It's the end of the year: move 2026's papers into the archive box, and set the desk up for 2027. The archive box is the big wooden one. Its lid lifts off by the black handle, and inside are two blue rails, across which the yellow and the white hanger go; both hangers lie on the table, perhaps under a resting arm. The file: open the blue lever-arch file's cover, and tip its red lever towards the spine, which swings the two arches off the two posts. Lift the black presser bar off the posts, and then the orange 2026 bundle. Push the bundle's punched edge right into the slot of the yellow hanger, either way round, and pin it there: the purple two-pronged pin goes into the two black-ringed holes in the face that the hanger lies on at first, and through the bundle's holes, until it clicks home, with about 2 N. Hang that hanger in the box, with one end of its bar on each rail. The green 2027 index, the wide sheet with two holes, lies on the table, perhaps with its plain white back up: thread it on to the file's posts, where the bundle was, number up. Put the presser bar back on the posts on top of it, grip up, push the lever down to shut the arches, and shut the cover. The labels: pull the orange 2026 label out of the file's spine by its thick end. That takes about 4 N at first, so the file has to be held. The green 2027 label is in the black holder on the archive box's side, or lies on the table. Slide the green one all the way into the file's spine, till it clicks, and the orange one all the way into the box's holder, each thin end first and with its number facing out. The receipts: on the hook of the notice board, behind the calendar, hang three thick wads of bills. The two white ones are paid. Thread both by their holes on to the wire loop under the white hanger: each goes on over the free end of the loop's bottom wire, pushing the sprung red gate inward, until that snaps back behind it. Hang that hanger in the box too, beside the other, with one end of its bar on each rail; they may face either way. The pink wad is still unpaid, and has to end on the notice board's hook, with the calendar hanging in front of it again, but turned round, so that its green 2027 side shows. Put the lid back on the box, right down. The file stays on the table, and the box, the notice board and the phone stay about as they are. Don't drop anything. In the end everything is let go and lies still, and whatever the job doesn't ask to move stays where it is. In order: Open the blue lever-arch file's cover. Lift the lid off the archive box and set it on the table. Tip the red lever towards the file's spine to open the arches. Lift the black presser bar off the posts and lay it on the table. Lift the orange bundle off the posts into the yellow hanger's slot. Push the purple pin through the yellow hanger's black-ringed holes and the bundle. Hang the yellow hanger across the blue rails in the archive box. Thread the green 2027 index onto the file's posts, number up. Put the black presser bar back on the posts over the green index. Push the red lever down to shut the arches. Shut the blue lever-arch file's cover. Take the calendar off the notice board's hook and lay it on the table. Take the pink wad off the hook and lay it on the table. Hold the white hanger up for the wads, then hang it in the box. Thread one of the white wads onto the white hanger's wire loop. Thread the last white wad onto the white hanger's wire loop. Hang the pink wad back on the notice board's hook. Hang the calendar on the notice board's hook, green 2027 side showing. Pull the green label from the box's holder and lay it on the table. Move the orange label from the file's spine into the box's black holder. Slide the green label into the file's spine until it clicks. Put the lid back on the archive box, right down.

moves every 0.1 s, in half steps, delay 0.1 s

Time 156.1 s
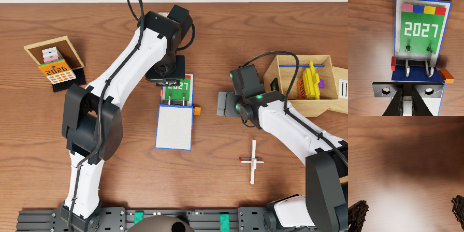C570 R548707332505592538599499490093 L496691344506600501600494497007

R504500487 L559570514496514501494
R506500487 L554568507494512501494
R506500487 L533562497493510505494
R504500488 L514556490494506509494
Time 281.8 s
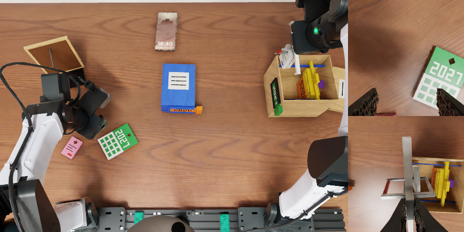C570 R577654349500595531600497508008 L443701321524593528580497440058

R555542477497518493493 L454510474475492516500
R548548469497516495493 L454510474475492516500
R537532470499514496493 L446510473472492520500
R521514481505508495493 L439512466468492523500
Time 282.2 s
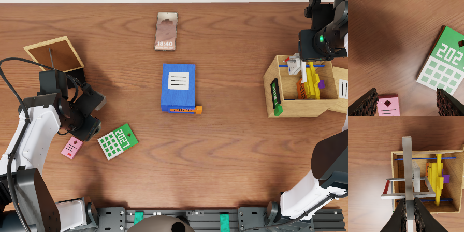C570 R583663348503596527600497501008 L438703316516597516583495444058

R510522491492504497493 L432516460463490526500
R507538497478504500493 L428516456461490528500
R508552499469504503493 L428514456461492528500
R513558508471504501493 L432512460465492527500
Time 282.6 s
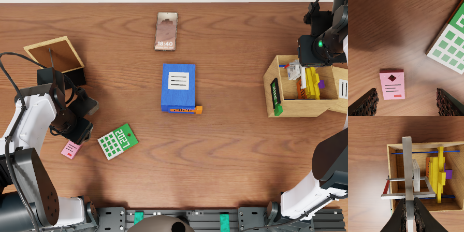C570 R584668346502598521600498500008 L429706310505600495586494449058

R512542504478504500493 L444508469474494522500
R512526504484504499493 L462516473483496515500
R512530502484502499493 L475520478490498511500
R510536500482502499493 L484524475491500505500
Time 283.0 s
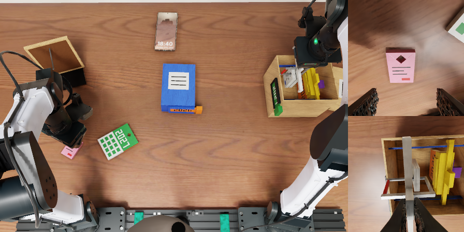C570 R584673347499600509600501500008 L423708306495598483587496451058

R510542500480502499493 L489528470489500502500
R511548498480502499493 L494530464488498500500
R509548497482502499493 L492526472492498501500
R509546495484502499493 L491522482494498501500
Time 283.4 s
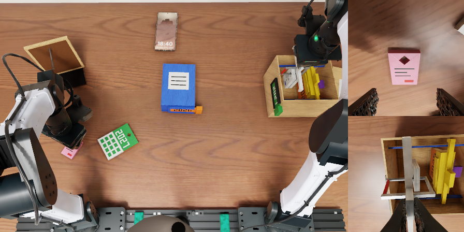C570 R584673347499600506600501500008 L422710306493598483587497451058

R509546495484502497493 L488520486495500503500
R509546495484502497493 L490518484
R509546495484502497493 L491516480494498501500
R509546495484502497493 L494514477492498499500
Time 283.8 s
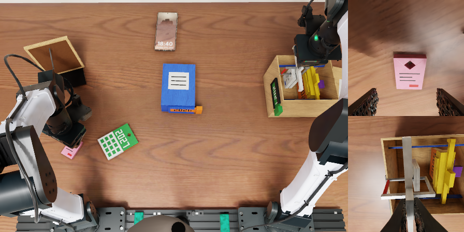C570 R584673347499600506600501500008 L421711307491598484587500451058

R509546495486502498493 L496514475492498499500
R509546495486502498493 L496512475492498499500
R509546495484502497493 L496512475492498499500
R509546495484502497493 L497510481494500499500
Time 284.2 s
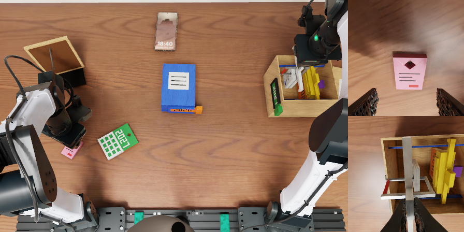C570 R584674347499600506600501500008 L420712306491598483587499451058

R509546495486502498493 L498506488
R509546495486502498493 L499504494
R509546495484502497493
R509546495484502497493
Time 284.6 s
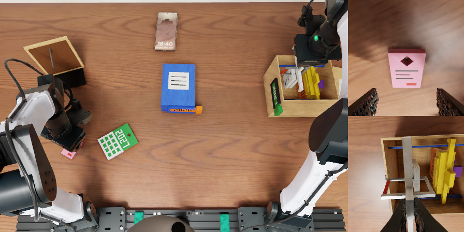C570 R584674347499600506600501500008 L420713304492598481587498452058

R509546495486502498493
R509546495486502498493
R501524496492500501493
R492500497499498504493
R492486499503496505493
R492474499507494505493
R497484493503496505493
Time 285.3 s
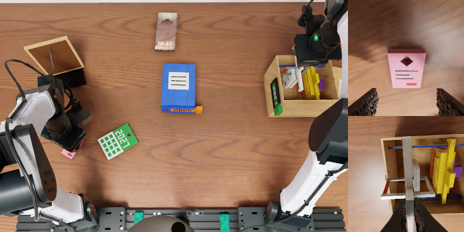C570 R584673347498600506600502500008 L420713304492598481587498451058

R506494487501498504493
R512494486
R515496484
R519494483
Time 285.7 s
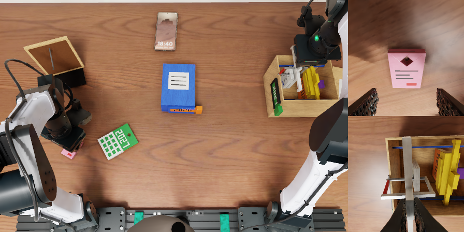C570 R583674347495600506600505502008 L420713304492598481587498451058

R521492481
R519498483
R515504484
R512514488497500491493
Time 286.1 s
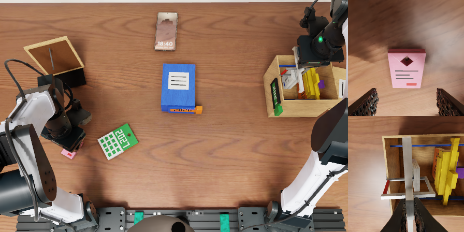C570 R585674346493600506600506502008 L420713304492598481587498451058

R514522490493500491493
R513528492489502490493
R515534492488502488493
R517538493488504488493
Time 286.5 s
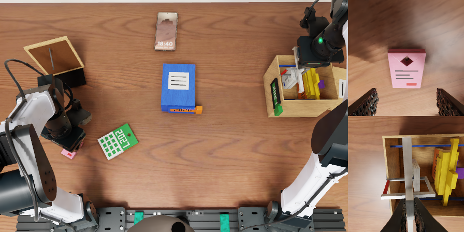C570 R585674346494600507600506502008 L420713304492598481587498451058

R522544491484504487493
R524548492482504485493
R524552492482506485493
R526552492482504485493
R524552492482504485493
R524552492482504485493
R524550492482504485493
R526550492482504485493
R524550492482504485493
R524552492482504485493
R524552492482504485493
R520528491490504484493
R518506491499504482493
R513494492503504480493
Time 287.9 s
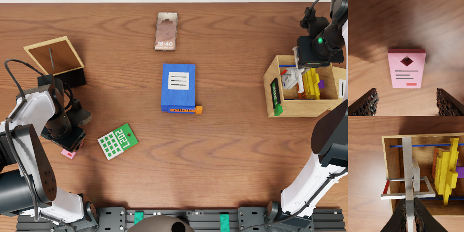C570 R584674346494600508600506501008 L420713304492598481587498451058

R511482494507504481493
R509478495509504483493
R505474495511504486493
R508474491508502489493
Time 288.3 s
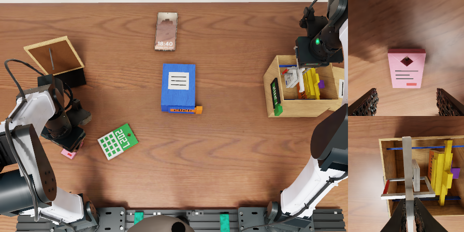C570 R585673347500599511600500500008 L420713304492598481587498451058

R514478488505502493493
R520484489503502494493
R522488487503502494493
R522490487501502494493
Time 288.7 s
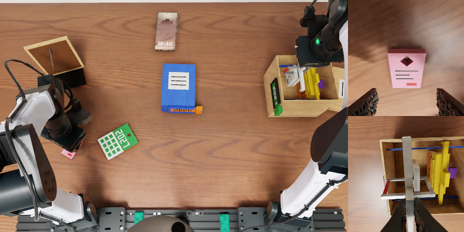C570 R585672347501599512600499500008 L420713304492598481587498451058

R527490486501502494493
R522490487501502494493
R518492489
R512492488
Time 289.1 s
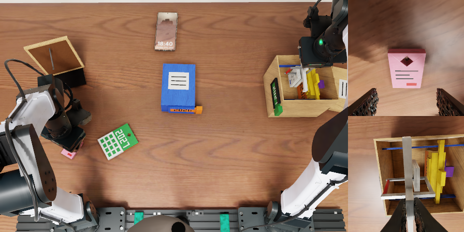C570 R587672346501599512600499499008 L420713304492598481587498451058

R512492488
R512492490
R514488490503500494493
R512488490503500494493
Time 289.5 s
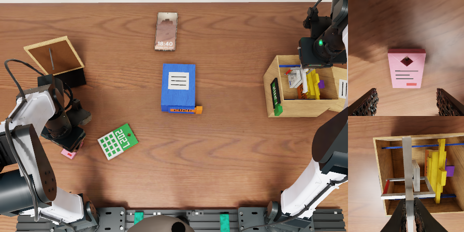C570 R587673346501599511600499499008 L420713304492598481587498451058

R511488494503500494493
R509490497
R504496499
hold
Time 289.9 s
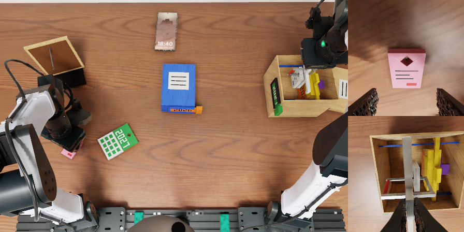C570 R588671345503599513600497499008 L420713304492598481587498451058

hold
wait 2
R495512507494500501493
R490522513489500502493
R491524515489500504493
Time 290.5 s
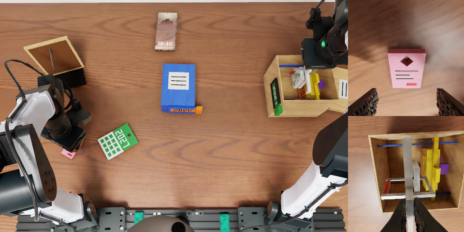C570 R588671344504599512600496499008 L420713304492598481587498451058

R495534515487500504493
R494538511487500504493
R492536509487500504493
R493532507487500504493
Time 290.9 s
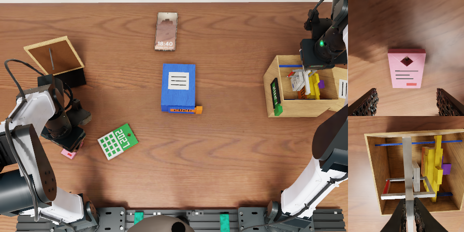C570 R589674345503600508600497499008 L420713304492598481587498451058

R493528507489500504493
R494528509489500504493
R492528509489500504493
R492530509489500504493
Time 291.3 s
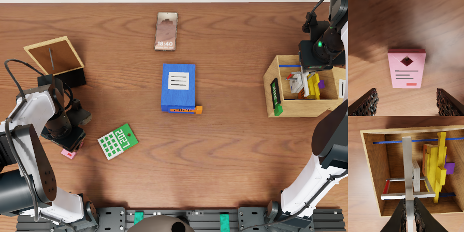C570 R589676345502600504600498500008 L420713304492598481587498451058

R492526509491500503493
R492520509493500503493
R493518507493500503493
R493518507493500503493
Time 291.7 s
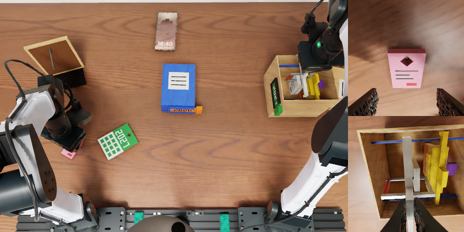C570 R589678345502600503600498500008 L420713304492598481587498451058

R493518507493500503493
R493518507493500503493
R493514507
R493506507
R493500505
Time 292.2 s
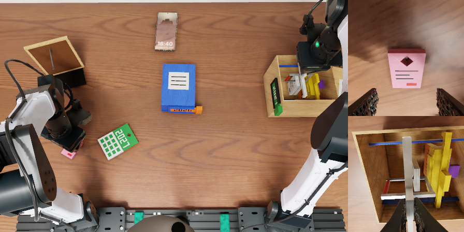C570 R589680345501600500600499500008 L420713304492598481587498451058

R495498503
hold
hold
hold
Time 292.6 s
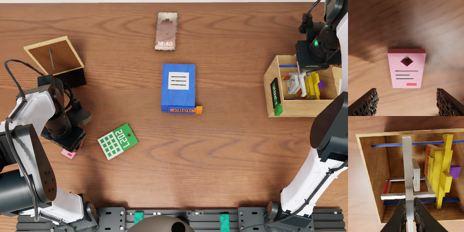C570 R588680346501600501600499499008 L420713304492598481587498451058

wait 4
R495508493 L498512500
R492518487496500499493 L498524500
R493530481 L497532495
R496534485 L498534489
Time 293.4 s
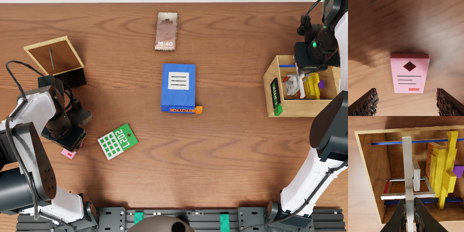C570 R587682345501600499600499500008 L420715305491598483587499451058

R500524490 L499522492
R500518490 L499514492
R499516492 L499510496
R500518490 L499510496
